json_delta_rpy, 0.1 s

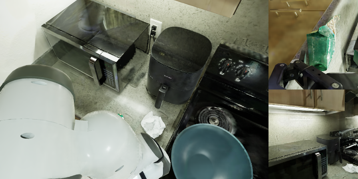R 242 -63 60, 50 65 -57, 34 46 82, 87. Camera 62 -237 900, 48 25 -84, 46 -89 0

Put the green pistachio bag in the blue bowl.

{"arm": {"position": {"x": 4.4, "y": 5.7, "z": -5.3}, "rotation": {"roll": -0.2, "pitch": -0.2, "yaw": -0.1}, "grip": 1.00}}
